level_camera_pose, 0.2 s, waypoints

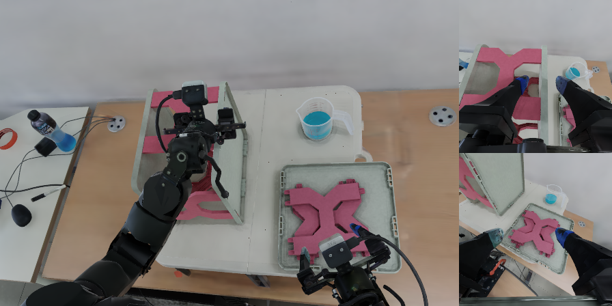R 6 801 232, -28 43 86, 93 -11 36, 93. L -204 698 490, 4 58 81, 100 0 -5, 51. Camera 993, -20 86 48, 97 23 0
R502700308472543586593489536093 L449674373504558581600500495051

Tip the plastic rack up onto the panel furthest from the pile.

L450674372505558581600499494050
